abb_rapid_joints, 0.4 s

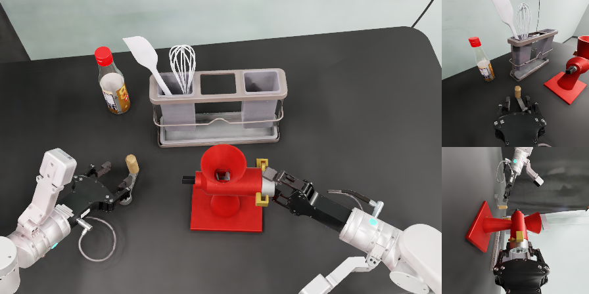R joints 3 41 -34 -89 -64 -24 -23, 430 -85 110, 62 79 0, 0 0 100, 46. L joints -14 51 39 -85 -41 1 -18, 505 185 53, 70 -61 -38, -66 -76 0, 44. Camera 100 42 841, 49 -6 -87, -13 -99 0
T_ROB_R: MoveAbsJ [3.2,41.1,-34.0,-89.2,-63.5,-24.1,-23.3], vmax, fine, tool0;
T_ROB_R: g_MoveTo 46.0;
T_ROB_L: MoveAbsJ [-13.5,50.9,39.1,-85.0,-41.1,0.9,-17.5], vmax, fine, tool0;
T_ROB_L: g_MoveTo 43.6;

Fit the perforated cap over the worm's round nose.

T_ROB_R: MoveAbsJ [2.9,43.0,-32.6,-93.9,-50.0,-25.9,-9.1], vmax, fine, tool0;
T_ROB_R: g_MoveTo 0.0;
T_ROB_L: MoveAbsJ [-13.5,50.8,39.3,-84.9,-41.1,0.9,-17.5], vmax, fine, tool0;
T_ROB_L: g_MoveTo 44.2;
